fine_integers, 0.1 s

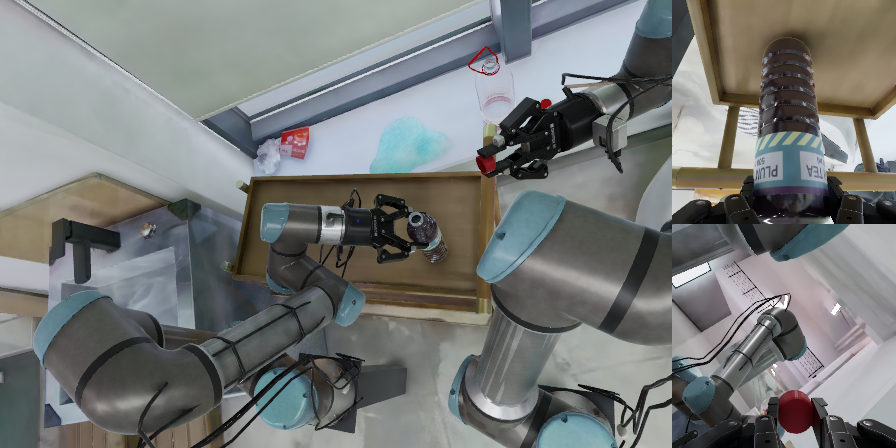R 420 -127 644, -52 81 27, 60 12 79, 30. L 359 17 433, 10 -82 -56, 99 16 -5, 60. Camera 139 -187 1347, 23 39 -89, 11 -92 -37
41991,-12670,64404,-238,-14946,-16429,2997,35905,1689,43284,14680,17657,-8324,5991

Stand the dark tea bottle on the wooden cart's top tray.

41988,-12674,64403,-233,-14956,-16430,1,35885,1682,42907,14693,17637,-8323,2059
